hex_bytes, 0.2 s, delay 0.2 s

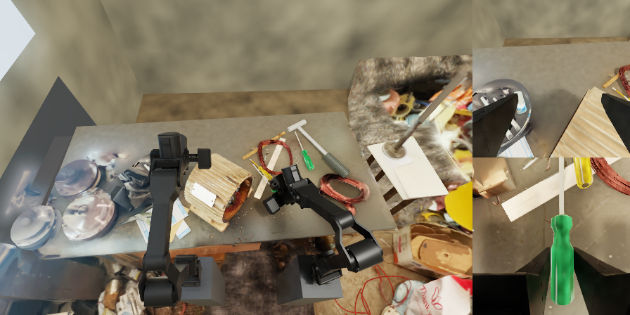R 149 952 415, -26 89 37, 82 0 57, 17. L -190 700 466, -1 64 77, 100 1 0, 86. Camera 990, -2 84 54, 100 3 0

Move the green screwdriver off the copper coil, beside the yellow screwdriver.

7F980280B800800800FFF800800800800800800000
